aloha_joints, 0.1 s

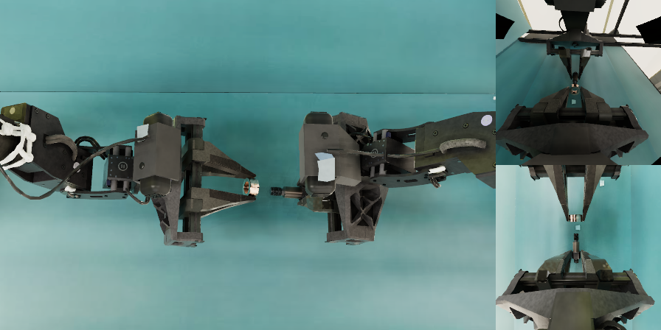R joints 0 3 46 9 7 -10, 2 -83 44, 0 55 -83, 100 1 1, 20. L joints -1 20 46 -1 -47 0, 1 -7 75, 1 -95 -33, -100 -1 0, 24. Camera -187 -6 799, 29 0 -96, 1 -100 1
[-0.024, 0.343, 0.805, -0.020, -0.819, 0.004, 0.39, 0.004, 0.047, 0.805, 0.156, 0.125, -0.177, 0.32]

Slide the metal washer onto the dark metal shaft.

[0.000, 0.374, 0.790, 0.038, -0.840, -0.032, 0.00, 0.004, 0.047, 0.805, 0.156, 0.125, -0.178, 0.00]
